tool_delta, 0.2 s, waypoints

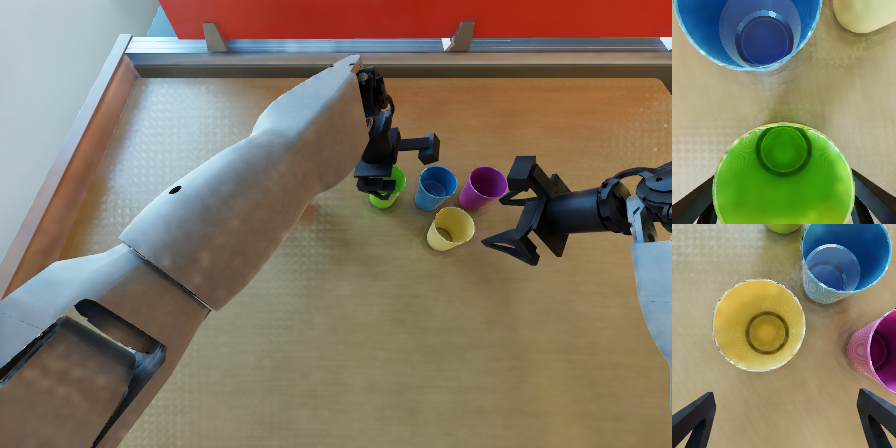R 276 425 186, -41 87 26, 53 0 85, 89. L 96 467 298, 33 94 -6, -21 1 -98, 75. Base. Camera 549, -1 92 39, 100 1 0

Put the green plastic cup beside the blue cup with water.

R500500500500500500501 L499500503500500500489 B500500500
